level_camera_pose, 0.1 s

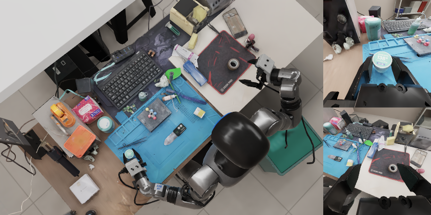R 327 999 356, -73 59 34, 45 5 89, 82. L -130 1160 55, -46 35 82, 87 -1 49, 37. Camera 1201, 0 98 21, 100 0 0
R582750339427559534545505589082 L468790264454535582587499549037

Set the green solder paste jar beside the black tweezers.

L467790263454535582587499549000
